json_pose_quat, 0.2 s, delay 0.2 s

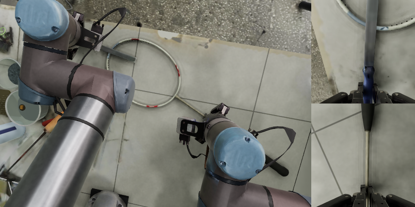R 400 -74 19, 1 1 -100, -91 41 0, 7. L 575 375 20, 3 27 -96, -99 15 1, 19. Camera 500 55 642, -13 6 -99, 18 -98 -9
{"right": {"position": [0.400, -0.074, 0.019], "rotation": [0.004, -0.542, 0.841, 0.001], "gripper": 0.007}, "left": {"position": [0.575, 0.375, 0.020], "rotation": [0.103, -0.646, 0.751, 0.093], "gripper": 0.019}}

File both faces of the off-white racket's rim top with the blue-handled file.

{"right": {"gripper": 0.000}, "left": {"position": [0.568, 0.339, 0.021], "rotation": [0.116, -0.642, 0.750, 0.104], "gripper": 0.000}}
